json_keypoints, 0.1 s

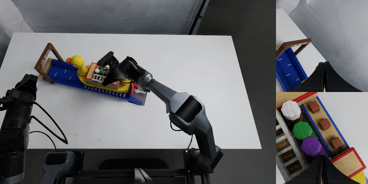R 381 103 135, 34 35 -87, 72 -70 0, 0. L 246 349 356, 93 22 -31, 37 -65 67, 0. Camera -6 2 851, 38 -2 -92, -1 -100 2
{"right": {"points": [340.8, 61.3, 239.4, 374.0, 110.3, 134.5, 388.4, 96.4, 134.5]}, "left": {"points": [134.8, 322.6, 392.4, 249.7, 342.1, 362.2, 242.3, 355.0, 348.9]}}

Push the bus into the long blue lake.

{"right": {"points": [338.7, 70.0, 222.2, 368.0, 113.5, 113.8, 382.6, 99.3, 113.9]}, "left": {"points": [134.6, 322.6, 392.6, 249.5, 342.2, 362.4, 242.0, 355.2, 349.0]}}
